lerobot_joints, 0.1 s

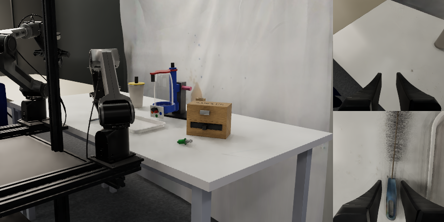R joints 58 142 -123 -5 62 64, 251 190 29, 18 16 -97, 5 -99 -15, 30. L joints 35 34 -37 -1 51 0, 153 417 241, 56 47 -68, 62 -78 -3, 25. Camera -523 -1103 349, 65 73 -20, 75 -66 0
{"right_j1.pos": 58.3, "right_j2.pos": 141.5, "right_j3.pos": -122.9, "right_j4.pos": -5.1, "right_j5.pos": 62.3, "right_j6.pos": 64.5, "right_grip.pos": 30, "left_j1.pos": 35.2, "left_j2.pos": 33.7, "left_j3.pos": -37.1, "left_j4.pos": -1.0, "left_j5.pos": 51.1, "left_j6.pos": 0.2, "left_grip.pos": 25}

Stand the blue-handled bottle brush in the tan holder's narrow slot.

{"right_j1.pos": 58.6, "right_j2.pos": 142.5, "right_j3.pos": -122.6, "right_j4.pos": -6.3, "right_j5.pos": 60.7, "right_j6.pos": 65.2, "right_grip.pos": 30, "left_j1.pos": 35.2, "left_j2.pos": 33.7, "left_j3.pos": -37.1, "left_j4.pos": -1.0, "left_j5.pos": 51.1, "left_j6.pos": 0.2, "left_grip.pos": 26}
